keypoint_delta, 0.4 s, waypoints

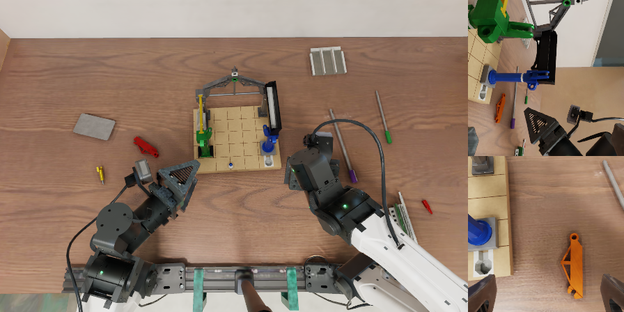R 185 659 216, 6 73 68, 100 -2 -7, 71. L -87 580 160, 64 18 74, 15 -98 10, 92. Camera 784, 0 94 33, 100 0 0

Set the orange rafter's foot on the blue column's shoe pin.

R539534550493549425500552412 L500500500501495500499504500
